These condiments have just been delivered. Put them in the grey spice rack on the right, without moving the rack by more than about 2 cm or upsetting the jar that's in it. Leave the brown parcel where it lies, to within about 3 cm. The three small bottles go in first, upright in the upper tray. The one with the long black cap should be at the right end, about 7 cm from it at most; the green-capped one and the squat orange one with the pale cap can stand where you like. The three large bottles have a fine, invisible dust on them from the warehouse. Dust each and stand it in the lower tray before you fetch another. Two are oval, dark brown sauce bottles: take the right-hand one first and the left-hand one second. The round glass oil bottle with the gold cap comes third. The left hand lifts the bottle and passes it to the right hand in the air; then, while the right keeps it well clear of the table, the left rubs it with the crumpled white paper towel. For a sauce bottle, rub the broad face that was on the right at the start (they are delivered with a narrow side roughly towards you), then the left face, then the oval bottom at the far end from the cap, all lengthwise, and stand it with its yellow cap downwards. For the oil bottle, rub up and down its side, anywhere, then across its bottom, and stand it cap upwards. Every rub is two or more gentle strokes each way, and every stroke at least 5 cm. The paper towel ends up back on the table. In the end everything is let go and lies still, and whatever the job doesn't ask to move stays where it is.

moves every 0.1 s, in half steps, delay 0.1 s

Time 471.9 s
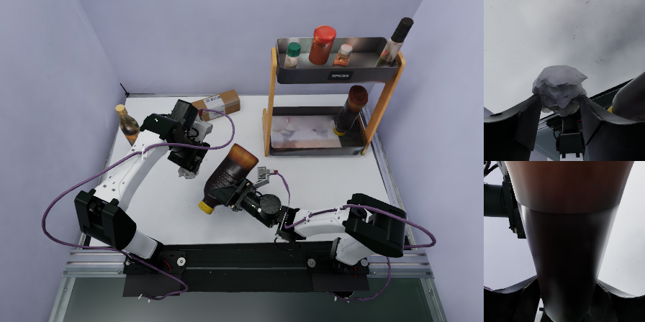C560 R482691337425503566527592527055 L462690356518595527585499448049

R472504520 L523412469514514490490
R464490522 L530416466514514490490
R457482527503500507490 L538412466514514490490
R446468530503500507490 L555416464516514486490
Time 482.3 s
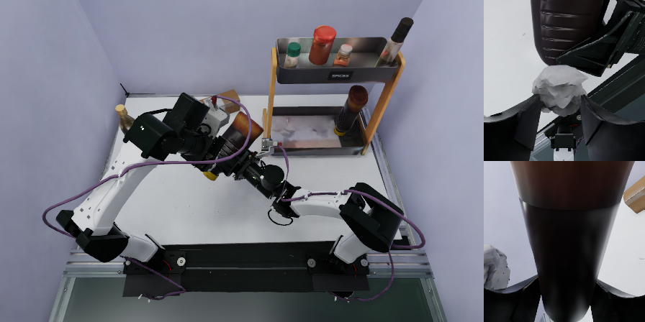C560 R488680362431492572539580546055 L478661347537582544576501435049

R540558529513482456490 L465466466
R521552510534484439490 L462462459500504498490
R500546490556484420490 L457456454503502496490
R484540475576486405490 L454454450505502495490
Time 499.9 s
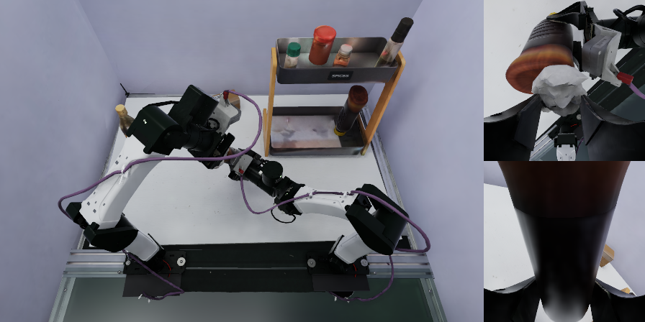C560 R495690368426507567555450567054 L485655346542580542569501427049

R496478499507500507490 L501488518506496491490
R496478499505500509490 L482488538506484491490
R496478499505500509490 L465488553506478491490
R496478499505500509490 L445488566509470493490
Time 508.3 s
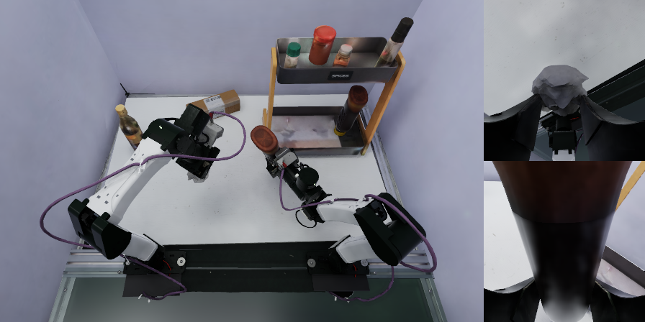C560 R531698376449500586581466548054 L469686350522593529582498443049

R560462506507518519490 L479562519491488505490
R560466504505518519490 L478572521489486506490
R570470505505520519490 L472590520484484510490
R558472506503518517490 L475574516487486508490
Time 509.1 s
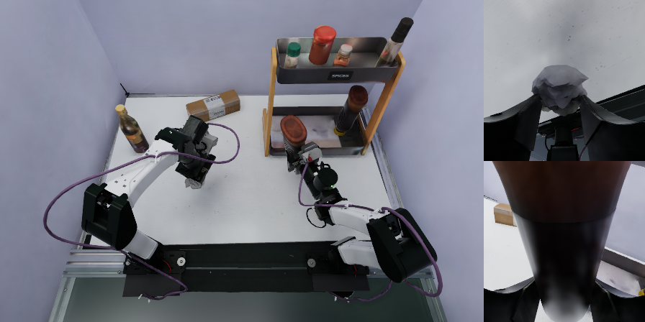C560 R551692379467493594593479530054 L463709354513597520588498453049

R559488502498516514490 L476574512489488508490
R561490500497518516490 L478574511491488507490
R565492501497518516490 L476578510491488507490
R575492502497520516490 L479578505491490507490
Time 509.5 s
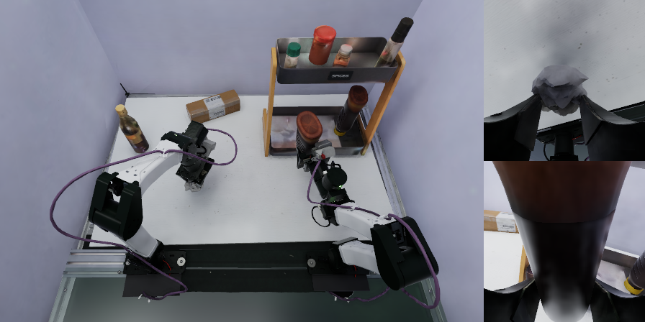C560 R561690380478490597597485521054 L460721356509598517590499457049

R573496502495520515490 L485564504495494503490
R565496501495518515490 L491552503
R541498497496510512490 L492536501
R529498497496508510490 L492528501
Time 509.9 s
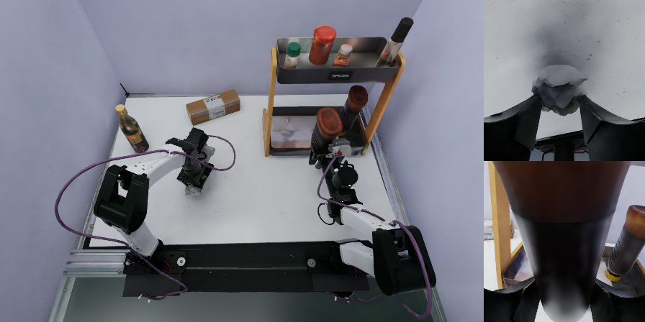C560 R573689381490490599599493509054 L460729356508598517591500458049

R523498498497506508490 L490522498496496501490
R525498498499506508490 L489520494493496503490
R526494500499506506490 L489518492491496503490
R522492500501506506490 L487518490491496505490
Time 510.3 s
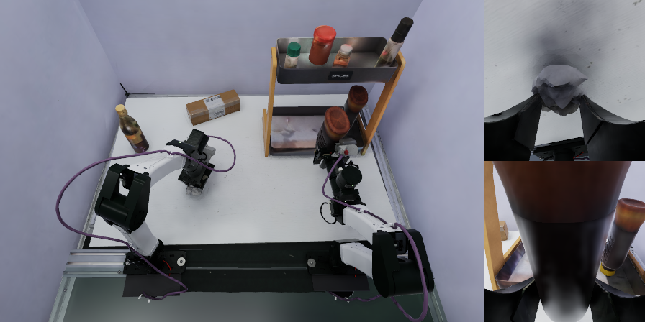C560 R577689381494491599600496505054 L460730358509598518591500458049

R518490499501504504490 L487518490491496505490
R514488498501504504490 L486518488491496505490
R516488499501504504490 L486518488491496503490
R514486500 L486516486491496503490
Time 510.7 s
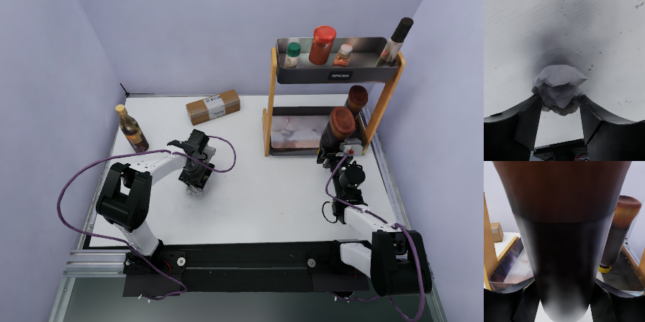C560 R580690381497492600600499503054 L460731358508598518591500458049

R510486500 L486514488491496503490
R504486501 L488512488491496503490
R498484500 L488510488491496503490
R498484502 L488510488489496502490
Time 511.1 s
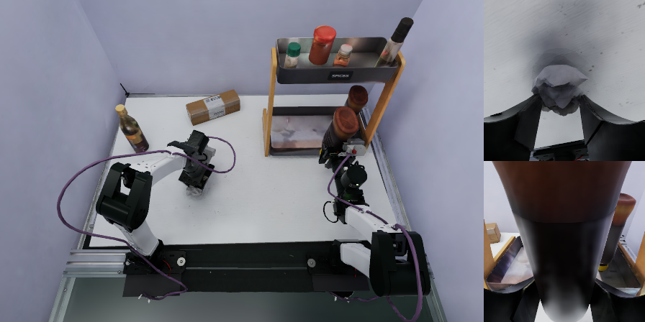C560 R582690381498493600600500502054 L460732358508598518591500458049

R498484500 L488510488491496503490
R498482500 L490508486491498503490
R498484502 L494502487493500503490
R500486502 L498500489
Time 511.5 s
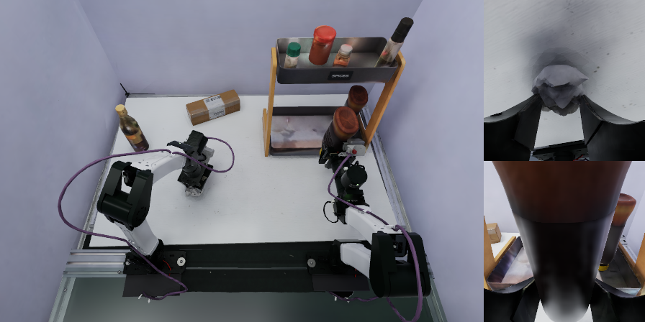C560 R582689380498492600600500502054 L459733357507598516592500460049

R499490504 L499500492
R499492504
R499492504
R499492504
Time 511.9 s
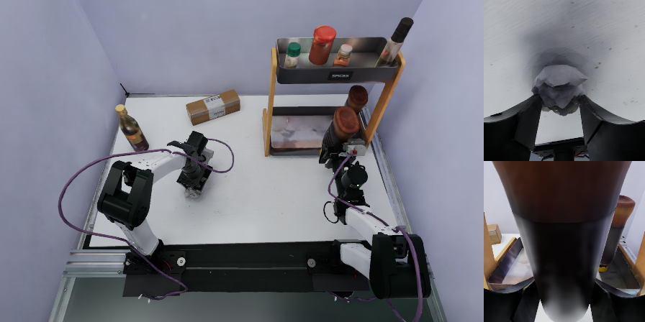C560 R582689380498492600600500502054 L458733356506599514592500460049

R501492504 L504498503
R499492504 L504498503
R502496502 L501498504
L501498504
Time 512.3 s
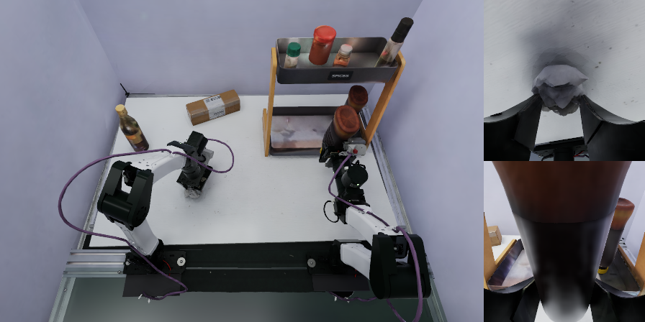C560 R582688381498491600600500502054 L458733356506599514592500460049

L501498504
L501498504
L501498504
L501498504
R500490526506500501490 L501498504502500498540
R499478555512500502490 L501498504502500498540
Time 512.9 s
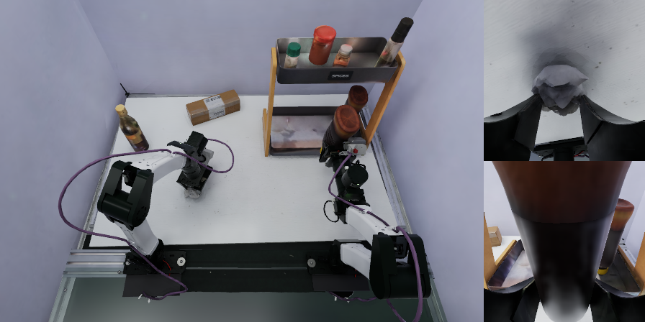C560 R582688381498491600600500502054 L458733356506599514592500460051

R497470568516500501490 L501498504502500500540
R497458579524502502490 L502498502502500500511
R499446579532502501490 L502498502502500500507
R500440573534502502490 L501498504
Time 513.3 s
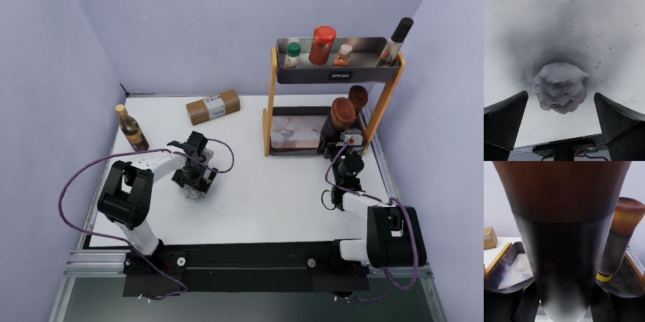C560 R582689393498490599600500502054 L458733356506599514592500460095

R497466568532500501490 L501472504
R496492560528500503490 L501446504
R495508554522500502490 L502434502
R497534542510500502490 L498446498
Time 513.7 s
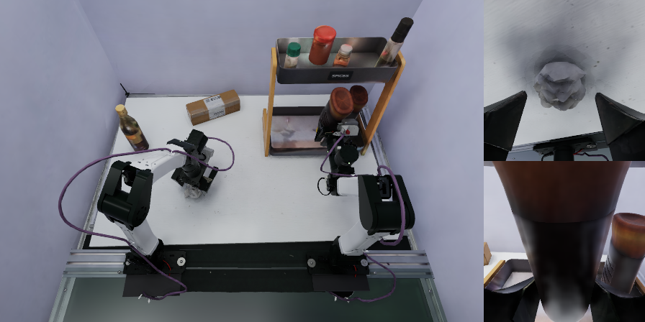C560 R582690406498481598600500502054 L459729358506599514592500460095

R497542530502500502490 L496464489
R496534524502500502490 L494480485
R499528540496502501490 L496484489
R501522557490502500490 L497484493
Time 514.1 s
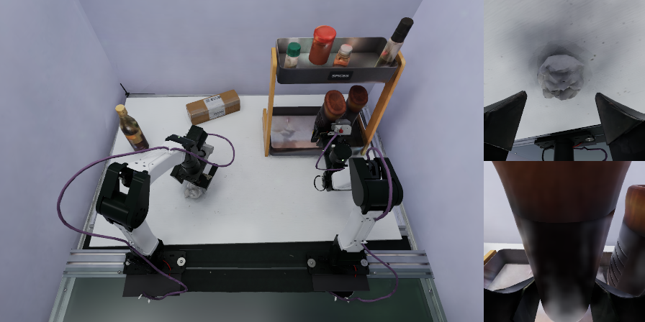C560 R582700410498487599600500502054 L458727357506599513592500460095

R501518565486502500490 L499484496
R499530567480502501490 L498486498
R499552557476500500490 L500490500
R498566546472500499490 L500496500
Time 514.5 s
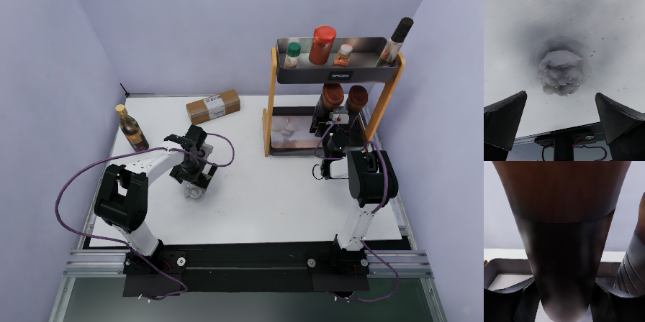C560 R582699423498489599600500502054 L458725356506599514592500460095

R496568536472500499490
R497554528476502500490
R497540516484502499490
R499530506492502501490
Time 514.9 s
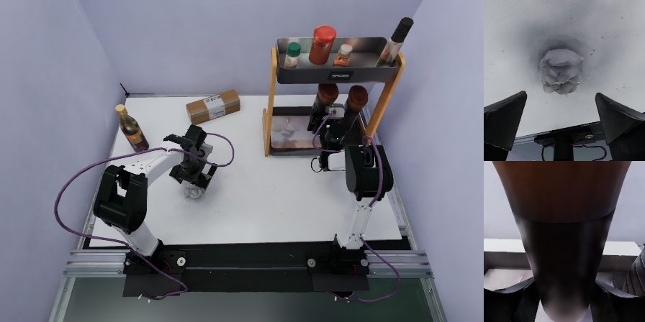C560 R582707428498500600600500502054 L458725356506599514592500460095

R496528499
R496528497
R496520497
R496512497
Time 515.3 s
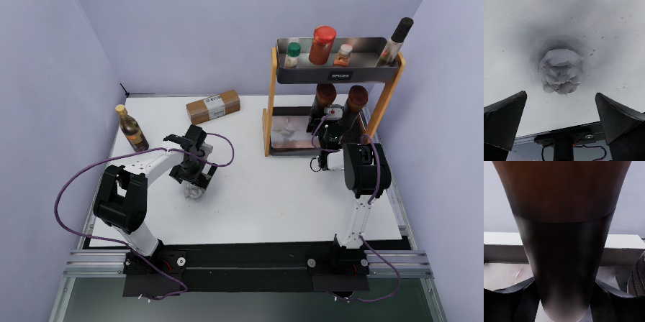C560 R582713428498504600600500502054 L458725356506599514592500461095

R496506497
R496498497506500501490
R496494497506500501490
R496494497
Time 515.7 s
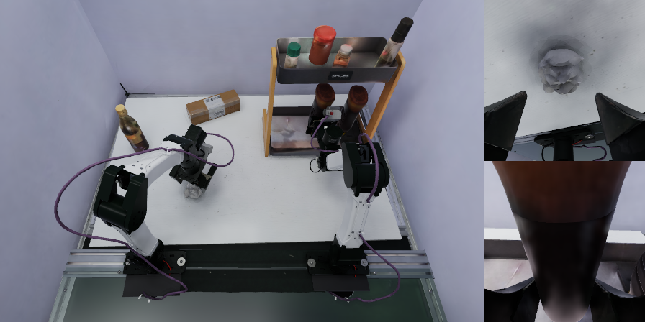C560 R582714428498505600600500502054 L458725356506599514592500461095

R497494495
R499494496
R499494496
R499494496
R497498495
R497502495
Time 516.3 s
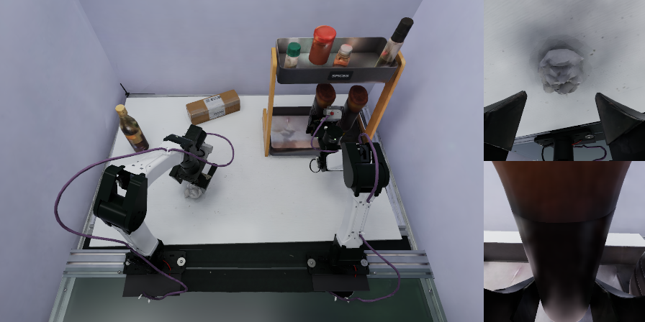C560 R582712429498502600600500502054 L458725356506599514592500461095

R497508493
R499512494
R501512494
R501512494
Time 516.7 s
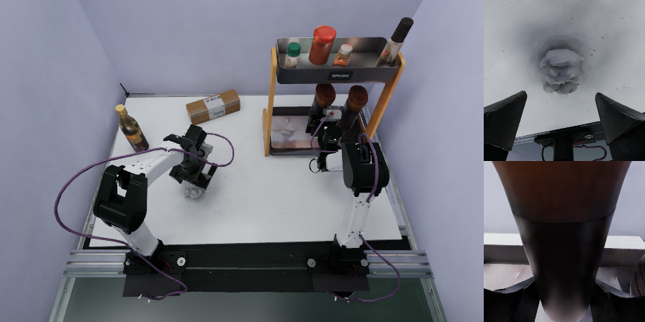C560 R581712428498501600600500502054 L458725356506599514592500461095

R501508496
R502506498
hold
hold
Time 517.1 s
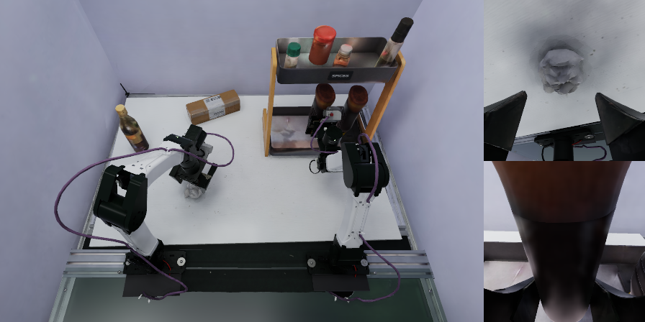C560 R581713428498502600600500502054 L458725356506599514592500461095

hold
R502502500500502500532 L502482511507498495500
R502502500500502500532 L507464519515496492500
R502502500500500500529 L503452533524494488500
R501530496486500500500 L499444542531494487500
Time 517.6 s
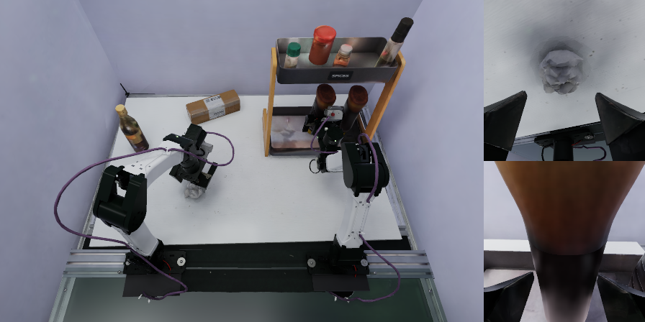C560 R581707429498492600600500502085 L459722358508598518592500461095

R499530480478500498500 L486446550535492485500
R500512464478500498500 L475454555535492485500
R498494439478492498510 L467468551533492485500
R497488420478486498510 L464478545530496489500
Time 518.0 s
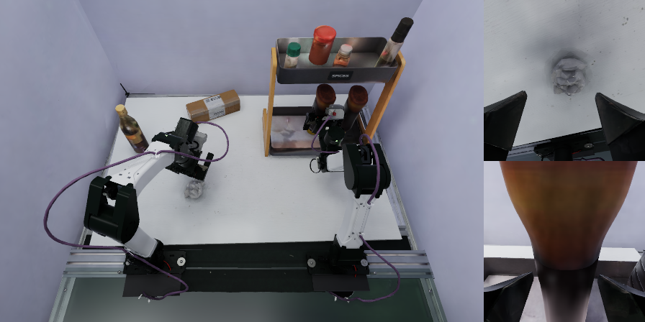C560 R581701426498491600600500502088 L455714365512593535594500467095

R496504416474480498507 L468492535526500490500
R490522413470470497500 L467500529524502490500
R488538411468462497500 L465504531526502488500
R481552416466460496500 L465502529526502488500
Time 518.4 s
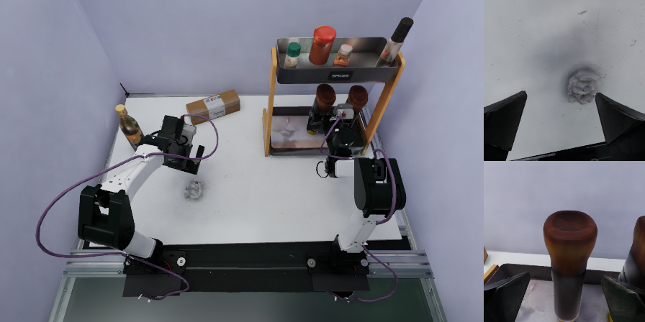C560 R581689415490487599599499510094 L449713370513588546596501471095

R463550417466454496500 L460500532530504489500
R445548416466448496500 L458500536532504489500
R447558428466454496500 L467502531530506491500
R439558429466452496500 L463502530532506491500
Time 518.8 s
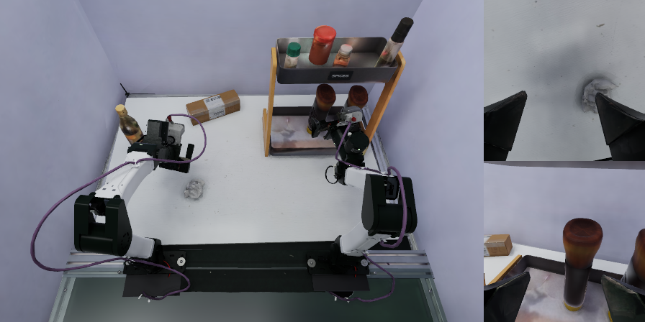C560 R578683406473487596596497526094 L442713374514582555597500475095

R432562432466450496500 L460502532534506489500
R441572442464456496500 L465502527530506491500
R433564440466454496500 L459500528532506491500
R427560441468452497500 L461498530536508492500
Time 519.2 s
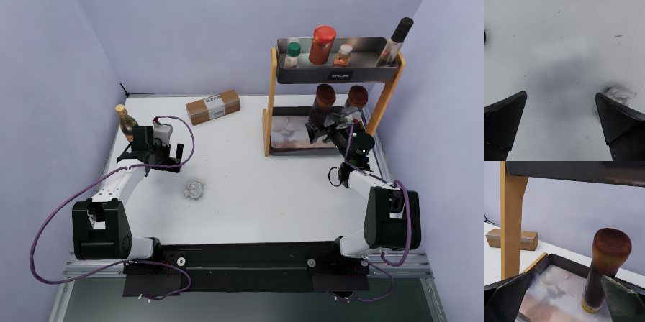C560 R569678398453489587588495547094 L433714377515574565597499478095

R434560447468458497500 L466498525534508493500
R428550447470454497500 L459496526536508494500
R418542446470452495500 L459490528537508494500
R425540453472456495500 L464490524536508494500
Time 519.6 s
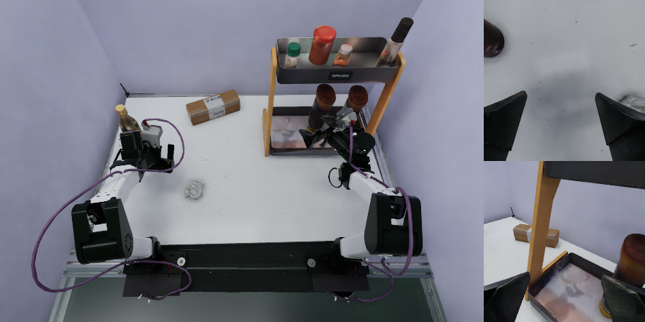C560 R560678392437492578578495562094 L425716380516565574598499480095

R421528452474454496500 L460492522536508494500
R421524452476452496500 L460492522536510494500
R430528456476458496500 L466494519531510495500
R425524453477454494500 L462500520531510495500
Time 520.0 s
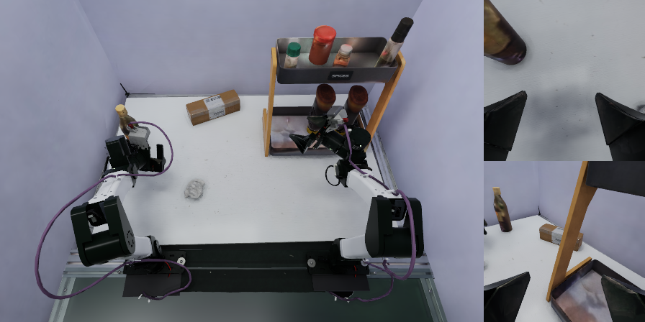C560 R548674388423493563564494577094 L416714383515554583599499483095

R423524451475454494500 L462504520531510495500
R430526456475458494500 L469506515529510497500
R429526454475456494500 L465504515529508497500
R427532453473454493500 L466496519531510497500
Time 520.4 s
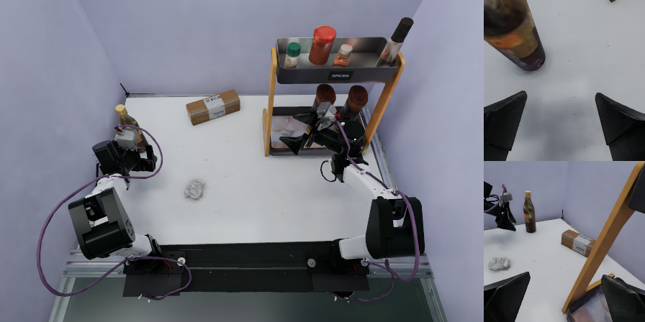C560 R538669382412493548548492587094 L409715385515544588599498484095

R436536459473458493500 L471496517529510497500
R434538459471456491500 L468498519529510497500
R439544462469460491500 L476496520527510496500
R441542464469460491500 L480496521527510496500
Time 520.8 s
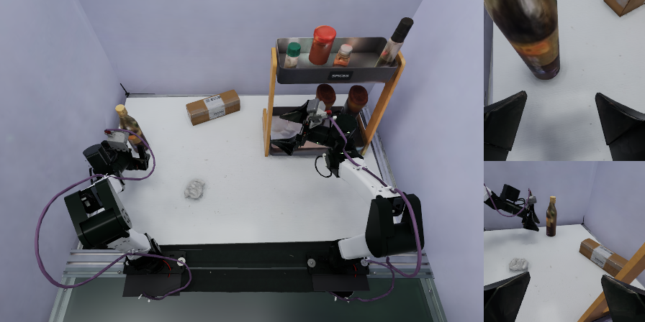C560 R527665378405494530530490595094 L401714389516533593599499484095

R458548471471470491500 L489496514521508497500
R466552474469474491500 L494490513521508497500
R471552477471476489500 L496488513518508499500
R471548477471476489500 L494494513516508499500
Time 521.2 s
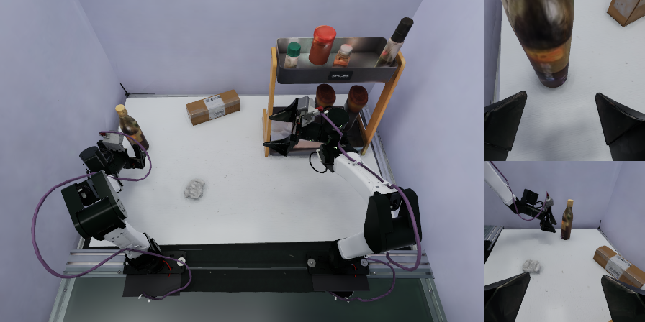C560 R521664374402495518519490598094 L398714391517526595599499483095

R473548479471478489500 L492498511512506498500
R479552480471480491500 L494494511512506498500
R481552483471482491500 L492488511512506498500
R482552485471482491500 L492486513514506500500
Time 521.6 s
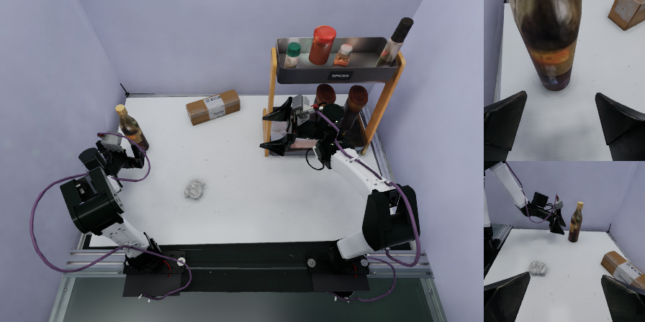C560 R517663372401496511511490599094 L397715392517523596598498483095

R482546485471484491500 L492488511514506500500
R484546485471484491500 L494492509512506500500
R490550486471488491500 L497492506510506500500
R493554491471490489500 L499492504508506501500
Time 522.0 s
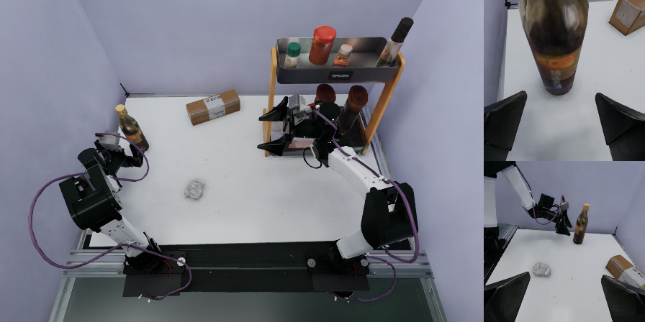C560 R515662371400495506506489599094 L396714394517520596598498483095

R497554493471492489500 L500492502506506501500
R497554493471494489500 L502494502506506501500
R497554493471494491500 L502496502506506501500
R497556493471494491500 L502498500504504501500
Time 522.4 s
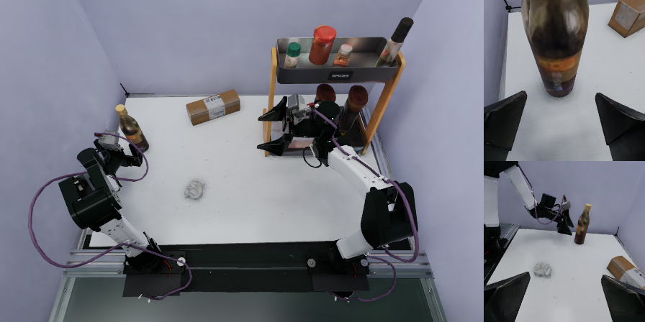C560 R515662371400496505506489599094 L396713394518518597598498482095

R499552494471494491500
R501542492475496492500
R502528490481498495500
R501516492487498496500
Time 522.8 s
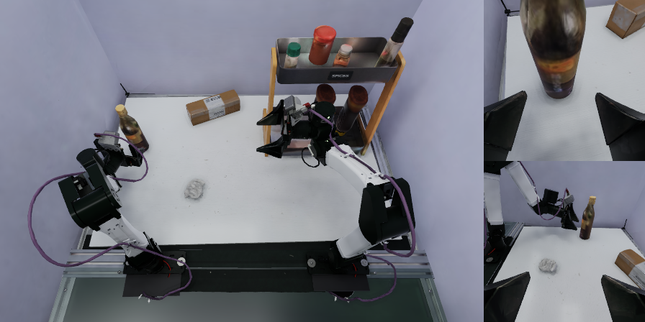C560 R515667371400499503503497600094 L396713394520517597598499480095

R501510494490500498500
R501508496492500499500
hold
hold
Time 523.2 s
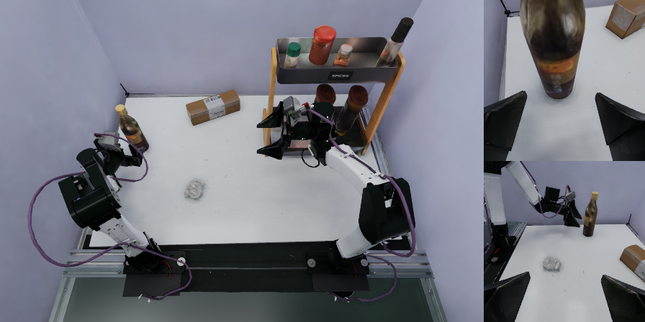C560 R515668370400500503503501600094 L396713394520517597598499480095

hold
hold
L501510520
L501516541
L499516540
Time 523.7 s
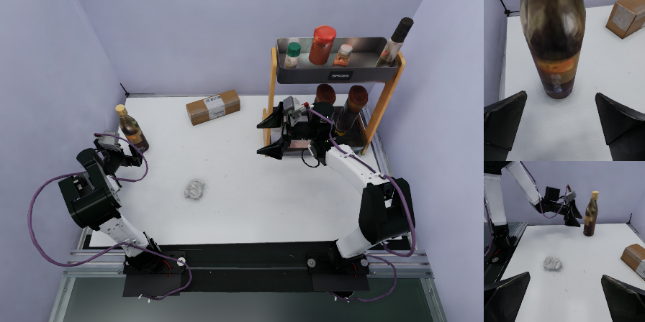C560 R515668370400500503503502600094 L395714395520517597598498480095

L503512545
L509506544
L510502548
L509504546
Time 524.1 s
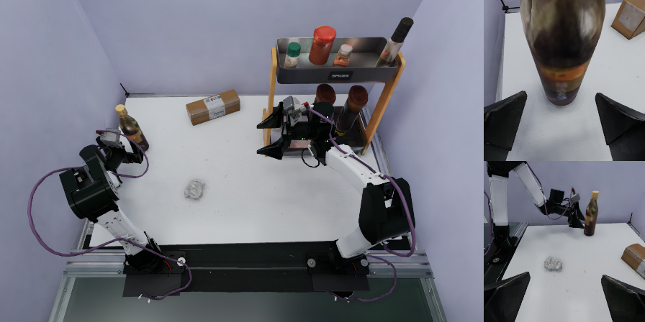C560 R515668370400500503503502600094 L395717401520518596598497480095

L506504537
L504500527
L506498525
L508498526
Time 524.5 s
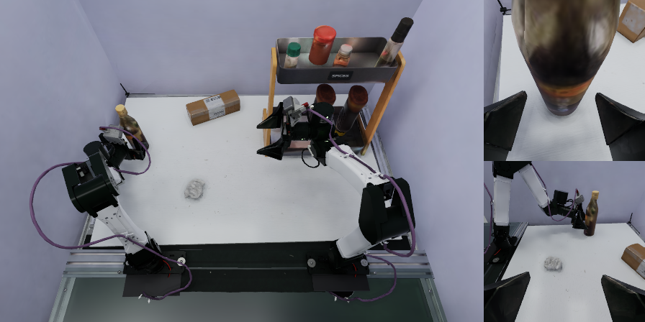C560 R515669370400500503503502600094 L395718404519518596598497481095

L509498530
L509500530
L508500526
L507498519
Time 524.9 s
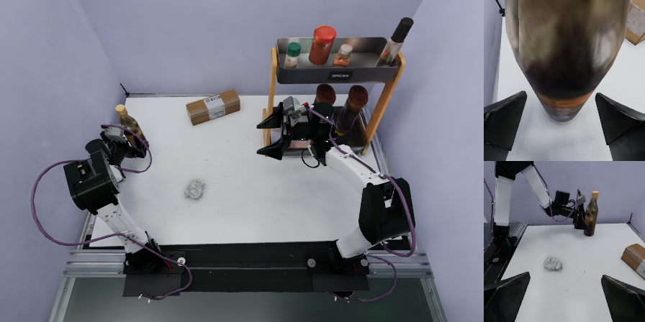C560 R515668370400500503503502600094 L396719407519518596598497481095

L508496515
L506496513
L506496513
L506496511
L506496511
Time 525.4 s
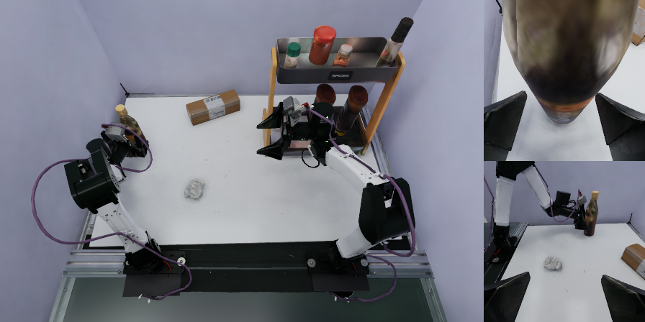C560 R515668370400500503503502600094 L396719408519518596598498481095

L507496509
L503496507
hold
hold
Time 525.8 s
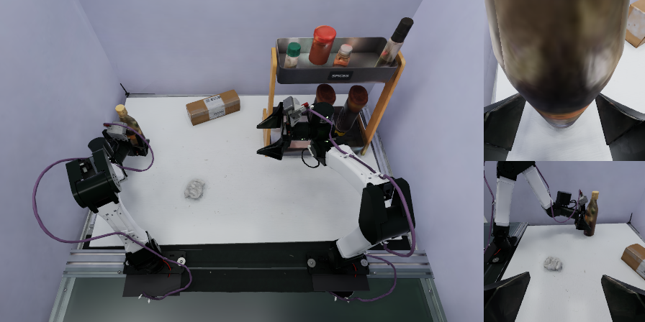C560 R515668370400500503503502600094 L397719409519517597598499481095

hold
hold
hold
L500502500500502500460
L500502500500502500460
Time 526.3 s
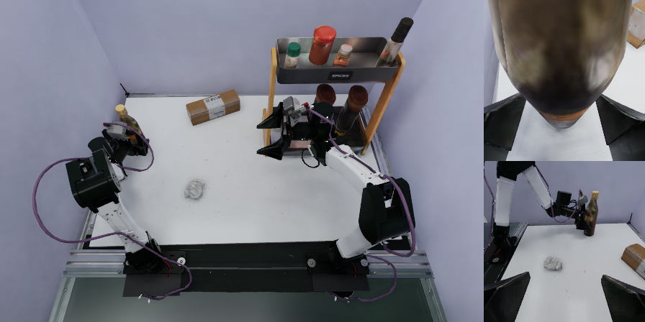C560 R515668370400500503503502600094 L397718409519517597598499481084

L500500500500500500460
L500500500500500500460
L498500500500500500460
L498500500500500500460
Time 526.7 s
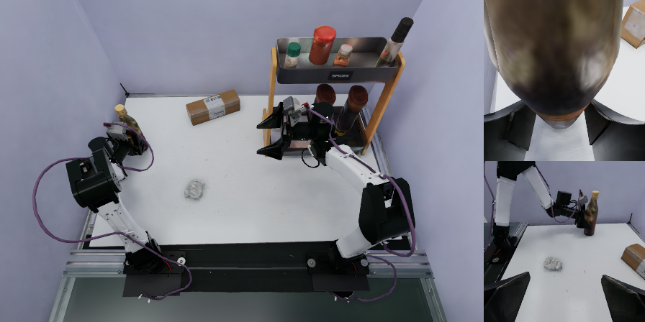C560 R515668370400500503503502600094 L397719409519517597598499481059

L498480498
L500460500
L500426500
L498392498
L524376490504508503490
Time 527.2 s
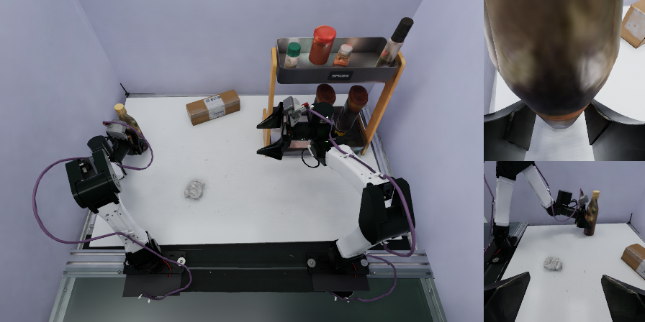C560 R515668370400500503503502600094 L397718409519521596598496481059

L547358487511518506490
L541364499521518510490
L561366500526528512490
L576372496530536513490
